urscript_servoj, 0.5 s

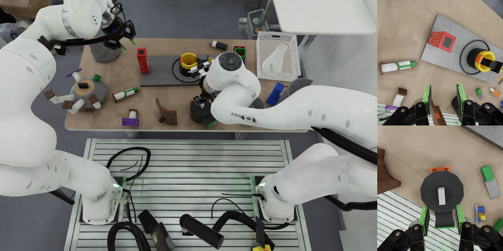R joints 41 -20 7 -144 -1 138 16, 333 -60 152, 21 14 -97, 56 -83 0, 40. L joints -19 -17 7 -121 -12 119 -35, 517 261 283, 21 -26 -94, 46 -83 32, 40. Camera -192 25 1009, 43 -2 -91, 0 -100 2
servoj([0.7193, -0.3539, 0.1243, -2.5129, -0.0256, 2.4057, 0.2808]) # right
rq_move(130) # right
servoj([-0.3255, -0.2921, 0.1173, -2.1111, -0.2089, 2.0801, -0.6172]) # left
rq_move(131) # left

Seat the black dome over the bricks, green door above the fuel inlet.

servoj([0.7160, -0.3439, 0.1275, -2.5200, -0.0279, 2.4290, 0.2825]) # right
rq_move(131) # right
servoj([-0.3038, -0.3652, 0.1509, -2.1443, -0.2382, 2.0547, -0.6211]) # left
rq_move(132) # left
